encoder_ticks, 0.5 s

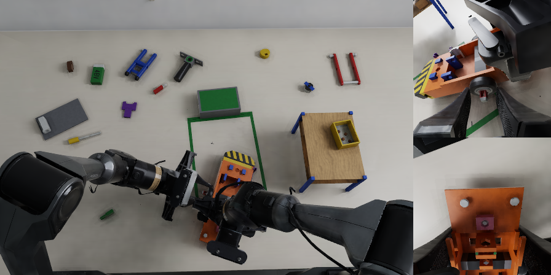R joints 58 101 -45 3 30 -106, 154 -39 31, 7 16 -98, 31 94 18, 80. L joints -27 119 -42 87 -49 -2, 220 5 35, -9 -78 -62, -86 37 -34, 35. Camera 3 3 850, 41 -1 -91, -2 -100 0
2710,3197,1535,2087,2384,836,80,1746,3398,1571,3037,1490,2029,35

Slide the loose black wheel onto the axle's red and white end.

2708,3198,1536,2087,2386,837,39,1746,3403,1569,3028,1485,2043,0
